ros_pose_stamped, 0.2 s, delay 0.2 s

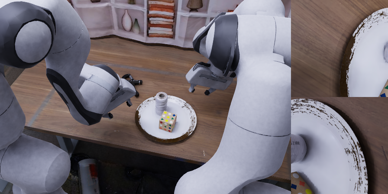R 541 -160 128, -24 40 -88, 44 -76 -47, 72. L 373 130 127, 25 -43 -87, 43 -75 50, 76. Camera -262 -118 897, 68 16 -72, 22 -97 0
right_pose: {position: {x: 0.5413, y: -0.1599, z: 0.1276}, orientation: {x: -0.937, y: -0.252, z: 0.065, w: 0.233}}
right_gripper: {position: 0.0717}
left_pose: {position: {x: 0.3731, y: 0.1298, z: 0.1271}, orientation: {x: 0.933, y: 0.250, z: 0.066, w: 0.250}}
left_gripper: {position: 0.0755}

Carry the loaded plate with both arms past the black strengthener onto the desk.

right_pose: {position: {x: 0.5470, y: -0.1668, z: 0.1255}, orientation: {x: -0.933, y: -0.251, z: 0.067, w: 0.248}}
right_gripper: {position: 0.0712}
left_pose: {position: {x: 0.3730, y: 0.1297, z: 0.1272}, orientation: {x: 0.933, y: 0.250, z: 0.066, w: 0.250}}
left_gripper: {position: 0.0780}
